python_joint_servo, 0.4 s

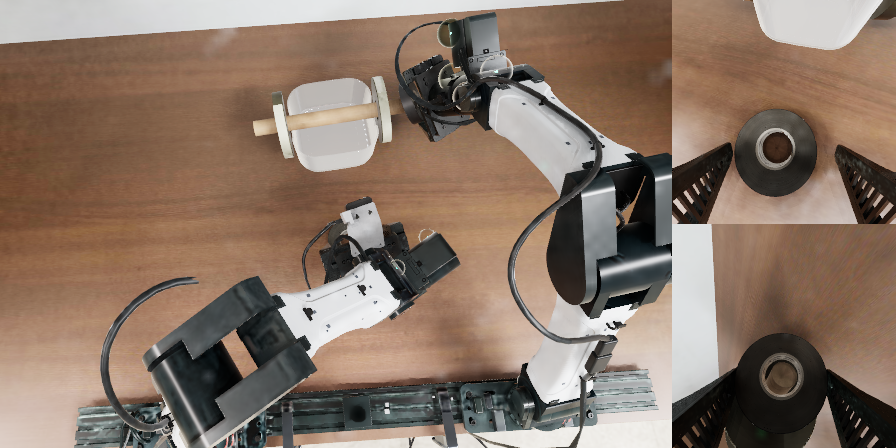R joints 9 119 87 -26 -15 74, 506 -131 92, 48 32 -82, -73 -37 -57, 76. L joints -60 112 62 -28 -41 -72, 280 -10 33, 64 19 -74, 29 -96 0, 92. Camera 60 30 791, 31 -1 -95, -7 -100 -1
right.servo_j([0.150, 2.069, 1.516, -0.454, -0.260, 1.294])
right.gripper.move(0.076)
left.servo_j([-1.046, 1.958, 1.081, -0.488, -0.720, -1.255])
left.gripper.move(0.092)

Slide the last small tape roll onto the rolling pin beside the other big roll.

right.servo_j([0.116, 2.080, 1.461, -0.386, -0.385, 1.337])
right.gripper.move(0.035)
left.servo_j([-1.034, 1.961, 1.058, -0.486, -0.690, -1.259])
